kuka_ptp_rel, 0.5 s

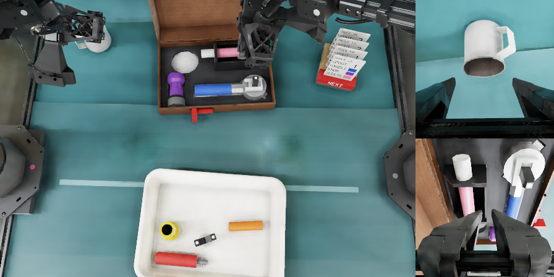R joints -36 20 3 12 56 134, 252 -64 101, -2 25 -97, -100 -6 0, 11. L joints 52 -8 43 29 32 128, 312 289 102, 50 -7 -87, 14 99 1, 69. Camera -159 -11 792, 30 3 -95, 2 -100 -2

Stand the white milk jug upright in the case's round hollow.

R: PTP_REL {A1 0.01, A2 0.18, A3 -0.10, A4 -0.08, A5 0.18, A6 0.10}
R: GRIP(10.8)
